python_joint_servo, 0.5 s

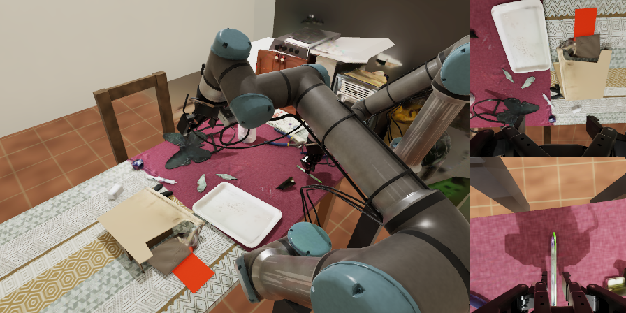R joints 99 -97 147 -139 -90 14, 276 -125 30, 0 1 -100, 8 100 1, 24. L joints 73 -126 112 -102 -81 -15, 371 378 415, 46 2 -89, -1 100 2, 88. Camera -199 759 875, 57 -52 -63, -67 -74 0
right.servo_j([1.731, -1.696, 2.558, -2.434, -1.570, 0.242])
right.gripper.move(0.024)
left.servo_j([1.280, -2.204, 1.962, -1.785, -1.420, -0.257])
left.gripper.move(0.088)

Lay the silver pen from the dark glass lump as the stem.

right.servo_j([1.731, -1.671, 2.569, -2.467, -1.570, 0.242])
